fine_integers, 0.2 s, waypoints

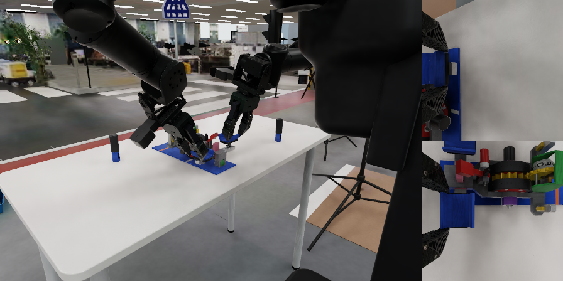R 336 -52 90, 28 0 -96, 1 -100 1, 54. L 358 99 65, 1 -52 -86, 100 0 1, 54. Camera -232 644 403, 65 -68 -34, -72 -70 0
33604,-5183,8983,31045,123,4505,5373,35758,9867,6493,19125,19115,-5248,5384

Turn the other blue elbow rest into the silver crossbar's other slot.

33741,-5248,8913,31019,139,4498,1235,35762,9874,6481,19131,19115,-5234,1313
